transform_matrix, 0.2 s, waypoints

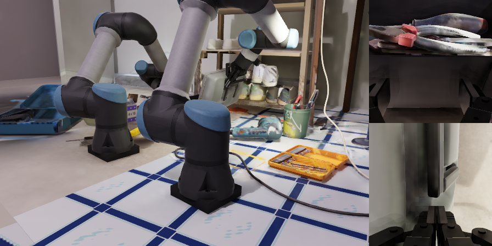R 603 172 210, -11 57 -82, 14 -80 -58, 1. L 600 508 67, 15 -85 -51, -98 -18 0, 59. Camera -586 -743 414, 68 69 -26, 71 -70 0
right matrix: 0.984 0.144 -0.109 0.603 0.180 -0.805 0.565 0.172 -0.006 -0.576 -0.818 0.210; gripper: 0.001
left matrix: 0.095 -0.983 0.154 0.600 -0.497 -0.181 -0.849 0.508 0.863 0.004 -0.506 0.067; gripper: 0.059

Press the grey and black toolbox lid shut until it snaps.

right matrix: 0.984 0.144 -0.107 0.601 0.179 -0.803 0.568 0.191 -0.004 -0.578 -0.816 0.221; gripper: 0.000
left matrix: 0.085 -0.985 0.151 0.600 -0.501 -0.174 -0.848 0.508 0.861 -0.004 -0.508 0.067; gripper: 0.058
